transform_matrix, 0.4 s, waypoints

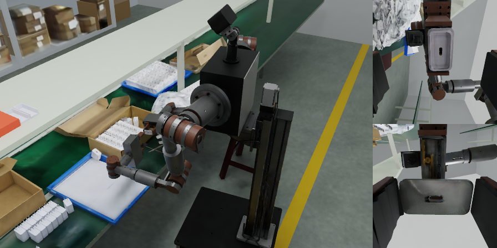R 496 -16 198, 0 100 -1, -99 0 13, 47. L 499 57 194, 0 -100 0, 13 0 99, 63. Base. Camera -246 1326 1286, 30 -77 -56, -93 -37 0
right matrix: -0.133 -0.991 -0.003 0.496 -0.005 -0.002 1.000 -0.016 -0.991 0.133 -0.005 0.198; gripper: 0.047
left matrix: 0.991 0.134 0.000 0.499 0.000 -0.002 -1.000 0.057 -0.134 0.991 -0.002 0.194; gripper: 0.063
base: 0.000 0.000 0.000

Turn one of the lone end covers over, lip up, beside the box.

right matrix: -0.131 -0.991 -0.002 0.495 -0.006 -0.002 1.000 -0.017 -0.991 0.131 -0.005 0.198; gripper: 0.042
left matrix: 0.990 0.138 0.002 0.498 0.002 0.001 -1.000 0.048 -0.138 0.990 0.001 0.196; gripper: 0.057
base: 0.000 0.000 -0.001
